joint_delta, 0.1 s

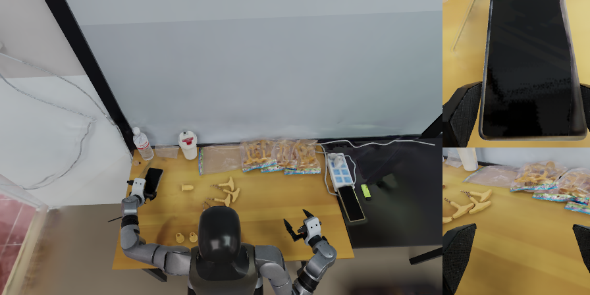R joints 22 -20 -67 -36 30 41 73, 171 -276 182, 89 38 -26, 39 -92 -2, 82. L joints -38 72 -30 35 -55 29 -31, 355 343 65, 69 -15 -71, -22 -98 0, 76. Camera -163 -10 1152, 57 1 -82, -2 -100 -2

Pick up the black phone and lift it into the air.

R476470537511489486505500 L525517501443496489499484
